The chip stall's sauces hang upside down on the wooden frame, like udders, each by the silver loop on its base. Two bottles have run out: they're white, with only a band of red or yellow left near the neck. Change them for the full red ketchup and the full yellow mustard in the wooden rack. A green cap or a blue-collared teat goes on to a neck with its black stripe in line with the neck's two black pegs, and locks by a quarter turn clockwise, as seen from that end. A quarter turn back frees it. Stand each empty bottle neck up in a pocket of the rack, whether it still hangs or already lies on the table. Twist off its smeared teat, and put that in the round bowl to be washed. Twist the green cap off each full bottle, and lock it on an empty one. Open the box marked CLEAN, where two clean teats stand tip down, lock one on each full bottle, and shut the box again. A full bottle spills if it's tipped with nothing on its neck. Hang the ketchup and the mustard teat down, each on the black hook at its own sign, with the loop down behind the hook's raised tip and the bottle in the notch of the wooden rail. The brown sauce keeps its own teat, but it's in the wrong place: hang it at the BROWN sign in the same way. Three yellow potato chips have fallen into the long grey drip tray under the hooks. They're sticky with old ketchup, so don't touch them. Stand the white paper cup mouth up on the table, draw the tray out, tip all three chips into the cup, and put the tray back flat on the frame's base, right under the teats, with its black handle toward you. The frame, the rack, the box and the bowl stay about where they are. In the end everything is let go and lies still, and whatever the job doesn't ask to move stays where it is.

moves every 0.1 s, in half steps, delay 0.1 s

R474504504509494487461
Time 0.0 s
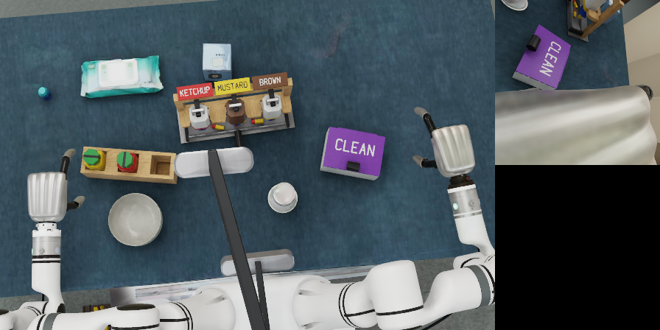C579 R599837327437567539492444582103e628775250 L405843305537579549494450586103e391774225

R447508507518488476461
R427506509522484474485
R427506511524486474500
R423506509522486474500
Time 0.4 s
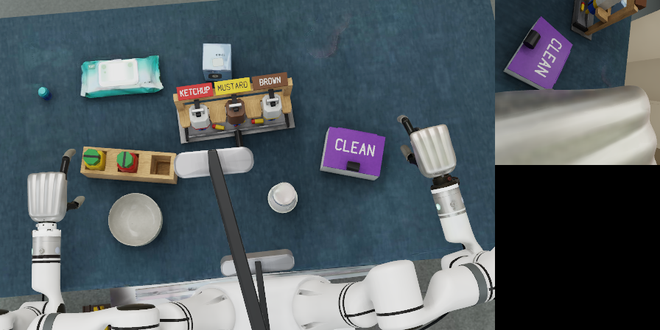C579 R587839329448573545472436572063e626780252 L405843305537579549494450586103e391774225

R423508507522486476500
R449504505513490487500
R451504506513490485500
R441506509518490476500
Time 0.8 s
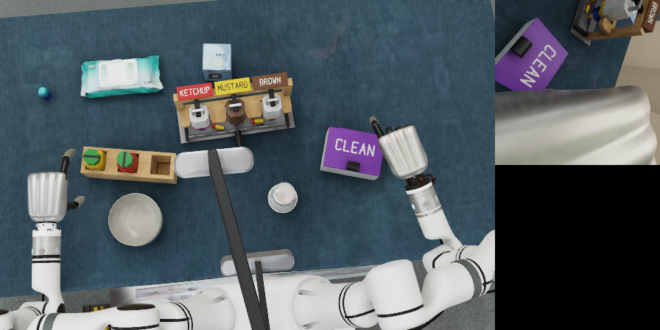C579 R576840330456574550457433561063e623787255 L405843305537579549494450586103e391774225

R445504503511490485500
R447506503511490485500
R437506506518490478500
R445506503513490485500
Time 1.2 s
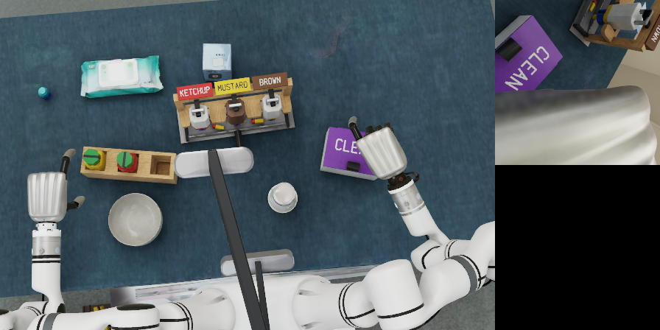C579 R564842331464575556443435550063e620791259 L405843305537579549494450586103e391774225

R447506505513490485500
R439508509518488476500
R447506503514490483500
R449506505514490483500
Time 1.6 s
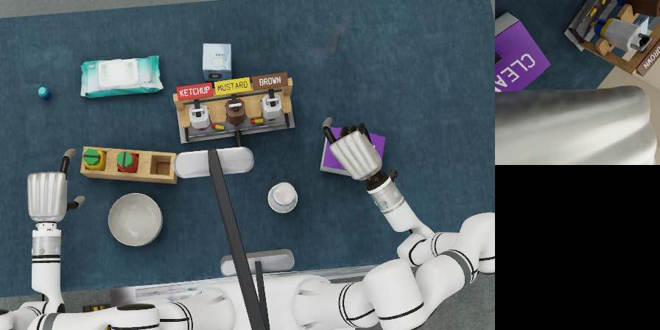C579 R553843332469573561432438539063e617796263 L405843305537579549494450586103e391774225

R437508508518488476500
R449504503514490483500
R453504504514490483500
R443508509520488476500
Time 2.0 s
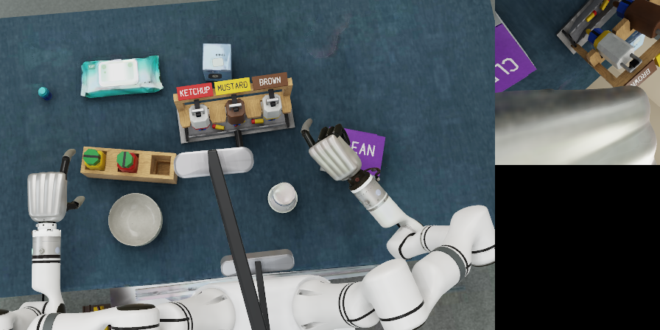C579 R544844333476569568421446528063e613798267 L405843305537579549494450586103e391774225

R429510510521486472500
R433510510521486472500
R439508511521486472500
R445508509523486472500
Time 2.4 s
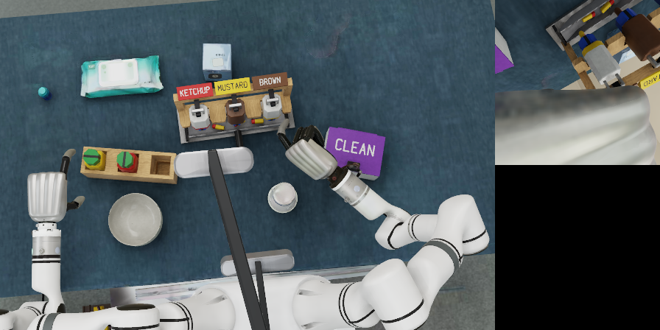C579 R531846336483562576409461512063e608800272 L405843305537579549494450586103e391774225

R467506505514490483500
R473506508512490483500
R473506510516490479500
R473504508514492481500
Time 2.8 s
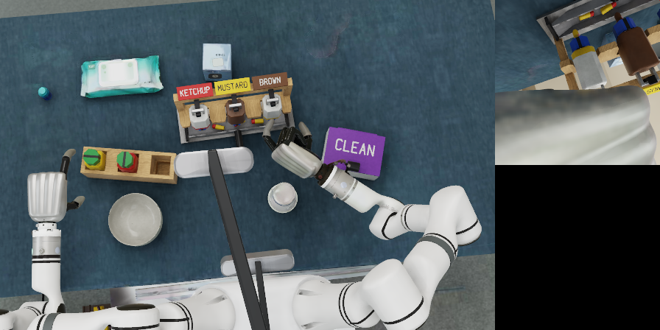C579 R524847337486556582403474501063e605799276 L405843305537579549494450586103e391774225

R479504508514492483500
R481504508514492483500
R485506509512492483500
R489504507509494487500
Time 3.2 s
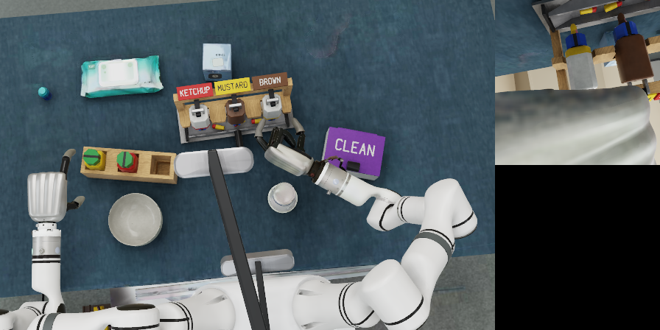C579 R520848338487550586401485494063e602798280 L405843305537579549494450586103e391774225

R493504509511492485500
R493506509514490481500
R493506511516490479500
R495504508509496487500
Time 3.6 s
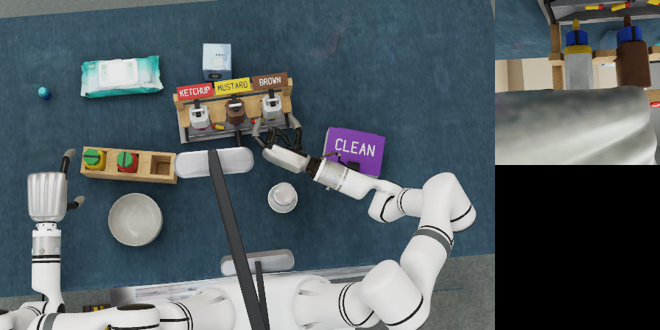C579 R519849340488543589401498487063e601796282 L405843305537579549494450586103e391774225

hold
hold
hold
hold
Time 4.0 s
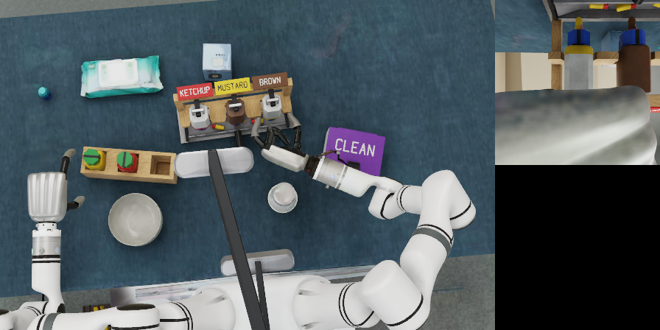C579 R519849341489542590401501487063e600795283 L405843305537579549494450586103e391774225

R498510520
R494520540 L500498502
R492518539
R491512527
R495508516
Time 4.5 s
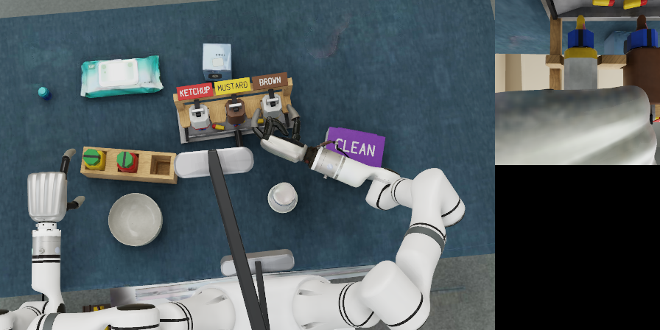C579 R518853348489543590401501488063e596798284 L405842305537579549494450586103e391774225

R495504508
R496502502500498502460
R496502500500498502460
R498502498500498500462
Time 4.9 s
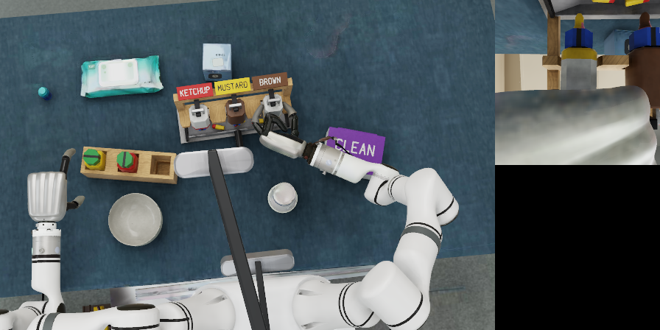C579 R518853349488542590401500487044e594799285 L405842306537579549494450586103e391774225

R498502498500500500461
R498502498500500500461
hold
R500492498
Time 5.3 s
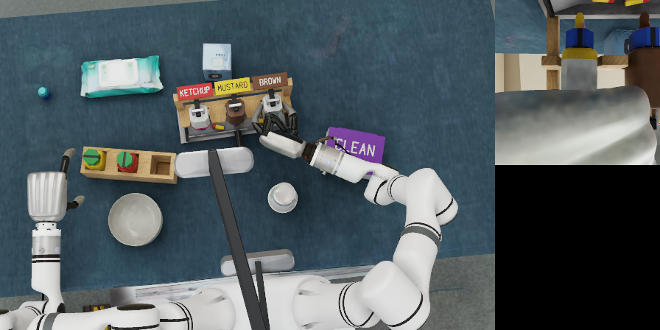C579 R518853349488542590401500487044e594799285 L405842306537579549494450586103e391774225

R500484498
R502482500
R500486502
R501492490
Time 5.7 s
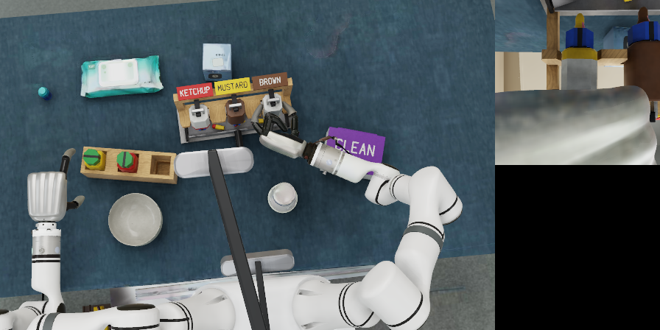C579 R518851349488542590401500487044e596797285 L405842306537579549494450586103e391774225

R504496480
R507500465
R508502455
R507502450
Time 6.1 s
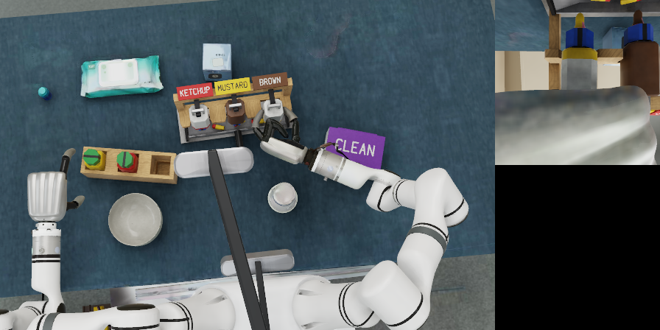C579 R518850343488542590401500487044e599796283 L405842306537579549494450586103e391774225

R508502453
R505498464485498509490
R502496476472498518490
R499488484472500522490
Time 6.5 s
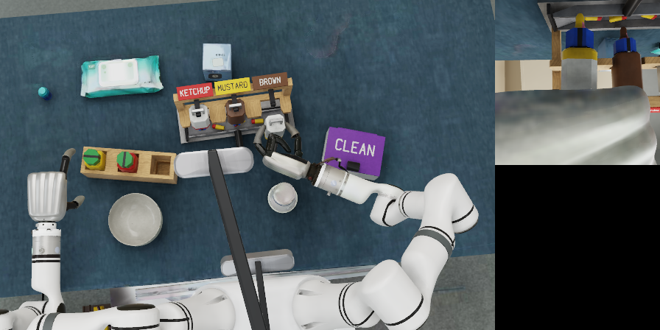C579 R519850335485550585401493487044e603795281 L405842306537579549494450586103e391774225

R495488484470500521490
R493486483470498521490
R489484485470498521490
R485482485472498522490
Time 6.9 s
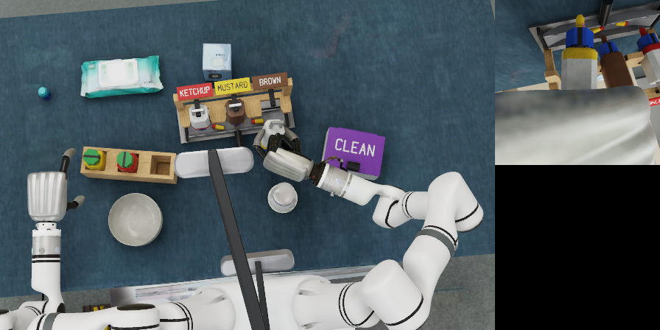C579 R518848332476565572404475490044e604793282 L405842306537579549494450586103e391774225

R483482484472498522490
R483482484470498521490
R481482486470498521490
R479482486470500521490
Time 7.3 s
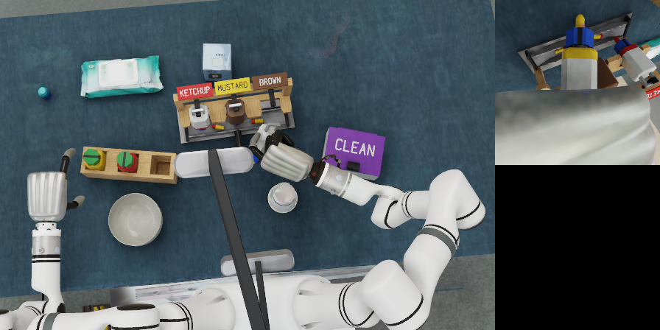C579 R514845329464575555409459496044e604791283 L405842306537579549494450586103e391774225

R477480486470500521490
R477482488472498520490 L529492493508506499460
R479484492476498516490 L557484487514512495460
R483486492483500512490 L558488485514514495484
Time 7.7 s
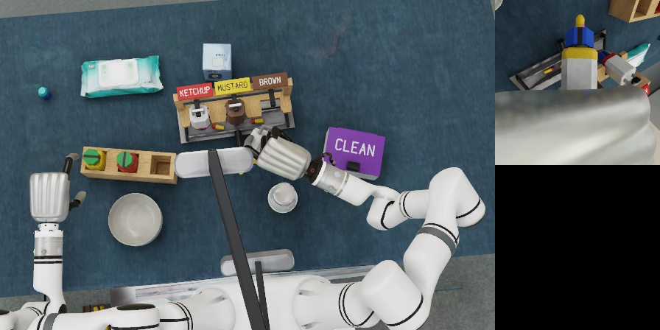C579 R510842326453579539415447506044e603790284 L410841305540576551497445584062e392776224

R483486492483500514490 L556486485514512495500
R481488490478498516490 L564482484514512495500
R481486492481498514490 L566480482514514495500
R481486492481500514490 L564480482514514495500
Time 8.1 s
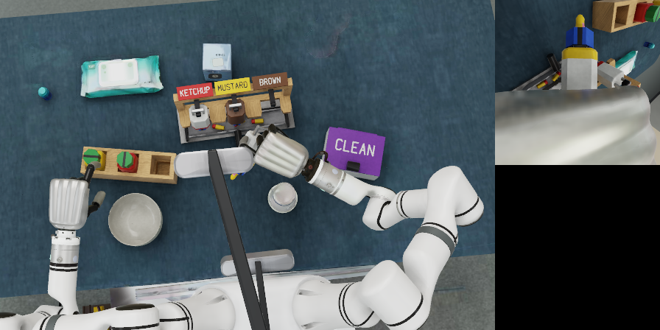C579 R507840324445579528421441513044e603790284 L422837302547569555503437578062e393781223

R479488490478500516490 L566480482514512495500
R479488490481498514490 L566482482512512495500
R479488490481498514490 L566480482513512493500
R479488490478500516490 L568480480514512495500
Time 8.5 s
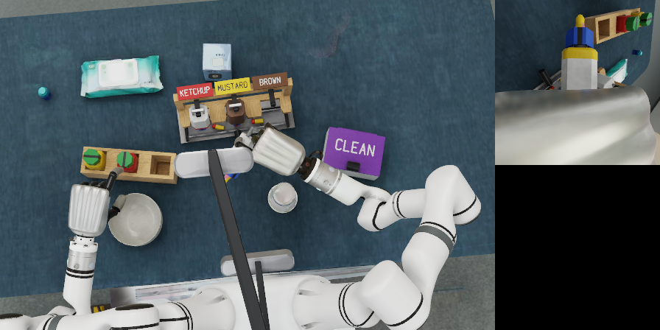C579 R503838323437576516427435522044e602791285 L435833298553563557507430571062e394786222

R479488490481500514490 L566480480514512495500
R479488490481498514490 L566480482515514493500
R479490490478498516490 L568480482515514493500
R479490490481500514490 L566480484514514495500
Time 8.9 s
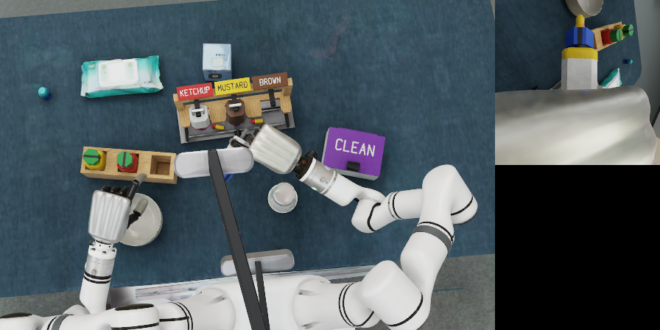C579 R499836321430571504434432532044e600792285 L449829295560555558511423562062e397792223

R479490490479500514490 L566480486516516495500
R479488488476498516490 L568480486519516494500
R481490490481498514490 L563482488517516493500
R483492490483498514490 L555486491517514493500
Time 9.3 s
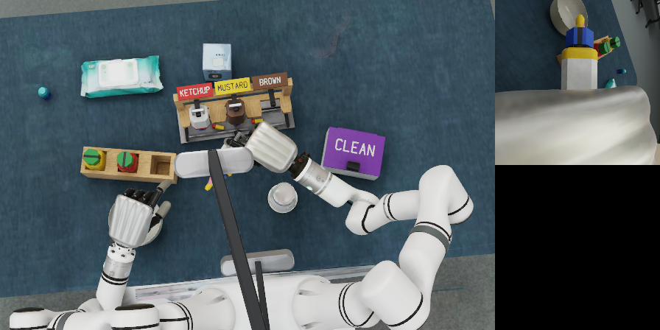C579 R495835319423564494440432542044e599794285 L462825292569546556515416552062e400799225

R483492492483500514490 L545490496516512495500
R486494495485500511490 L536490497514512495500
R490494495487500509490 L528490499510510497500
R492496495491500507490 L520494498508506497500
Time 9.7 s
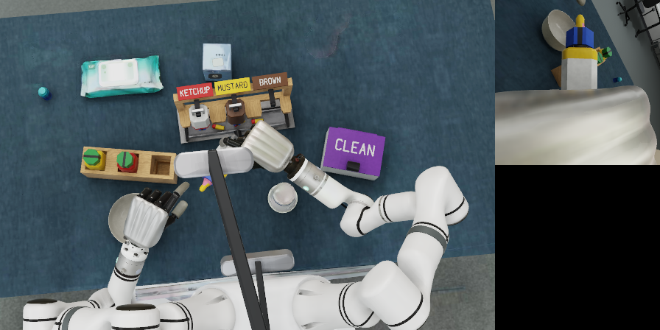C579 R493834318419556487445432549044e598795285 L469824292574539555516411542062e403804229

R490494495491500507490 L516498501508506497500
R492494495489500507490 L516498503508508497500
R492496495489500509490 L516498505510508497500
R490496495489500509490 L514498505510508497500
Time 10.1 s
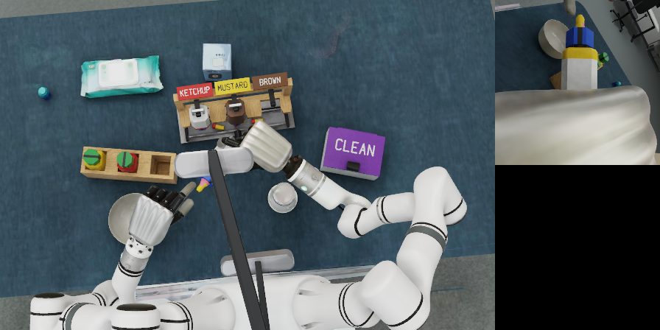C579 R491833316416551483448433554044e597796285 L472824292577535553517408536062e406807232

R492496495491500507490 L514498503508508497500
R494496495491500507490 L514498503508508497500
R496498496493500505490 L510498501506506499500
L504498500e505506490
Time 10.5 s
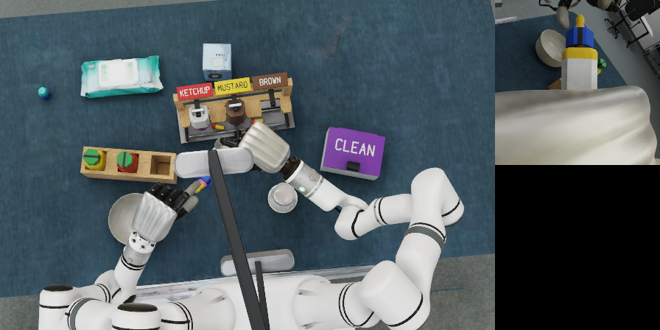C579 R490833315414547480451434557044e596797284 L474824293580531551517406530062e408809234

Le501504486
hold
hold
hold
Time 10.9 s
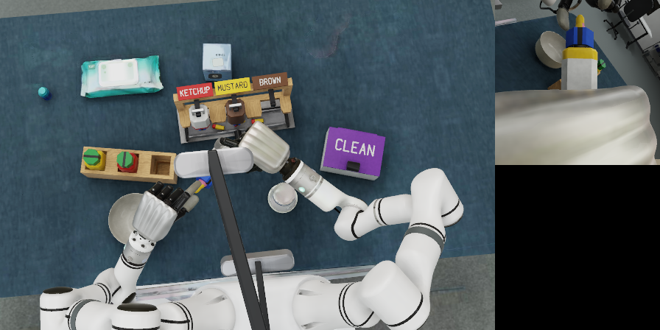C579 R490833316414546480451434558044e596798284 L474823293580531551517406530062e409810234

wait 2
L507504513500504498500
L512508521500510496500
L514506525502510496500
L510504521504506496500
L509502515
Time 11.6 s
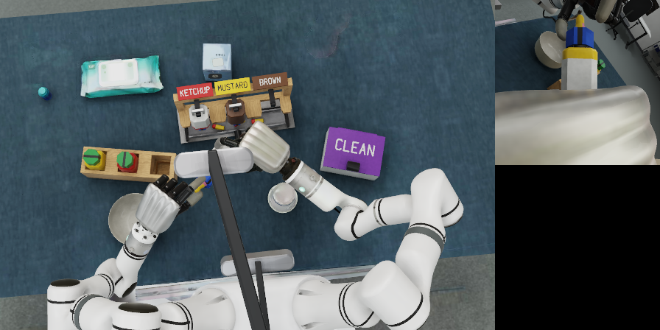C579 R490833316414546480451434558044e596798284 L477825297584529546517406528062e412812238

L509502511
L507502511
L507502513e507508495
L505502509e505506492
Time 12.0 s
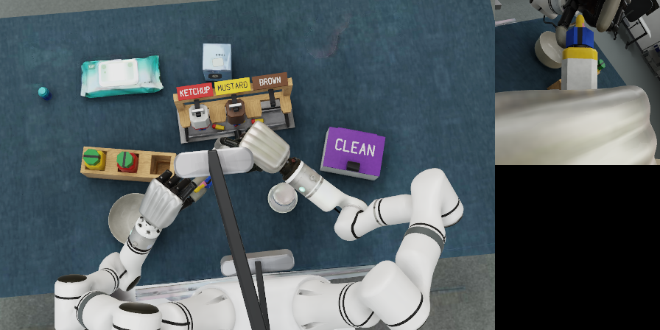C579 R490833316414546480451434558044e596798284 L478826300585528546516405528061e414814239

L504502504
L504502504
L502502504500500500460
L500500502500500500460
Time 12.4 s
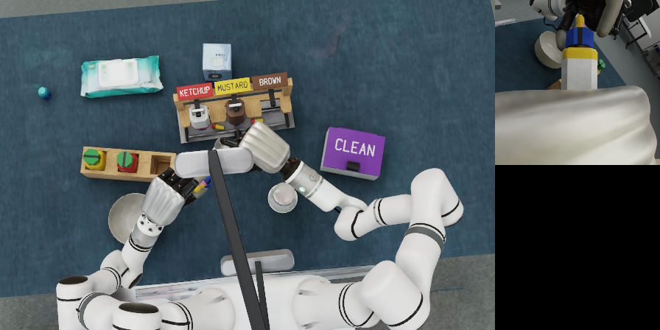C579 R490833316414546480451434558044e596798284 L479826300584528546516405528035e415815239

L500498502500500500467
L500498502500500500470
L500500502500500500470
L500500500500500500469
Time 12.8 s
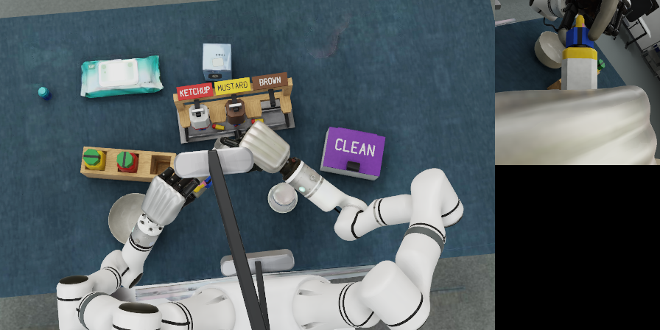C579 R490833316414546480452434558044e596798284 L479826301585528546516405528035e415815239

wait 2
R498500500500498500540
R498500500500500500540
R500498500500500498532
R500500500500500500509
R512496503500500500505
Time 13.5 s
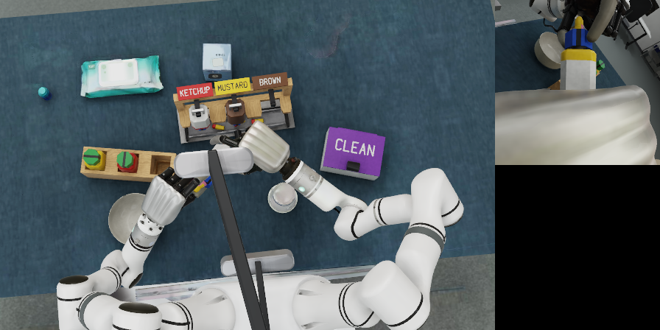C579 R490832316414546480451434558074e597797284 L479827301584528546516405528035e415815239

R522490504
R543482510
R555476513
R541484512515502489487 L492504503487504509490
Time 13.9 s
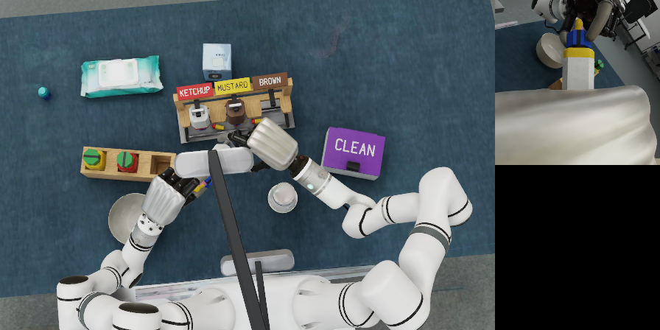C579 R497829317413545479452434558074e600793284 L479826301584528546516405528035e413812239

R522494506528502480487 L482510504476508520490
R510500501530500479495 L471518509472510526490
R510504505530500477500 L471520511471510528490
R506506505528500476500 L468520515471510528490
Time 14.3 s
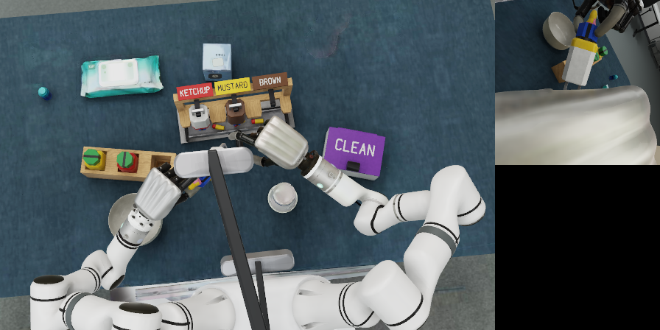C579 R501828319421561493442431544066e604788284 L475829302581548533532416543035e403800240

R503508506528500478500 L464522519472510526490
R501512508530500479500 L460524522471510528490
R501514510530502479500 L460524524473508528490
R499516510530502479500 L457524526473508528490e486422523
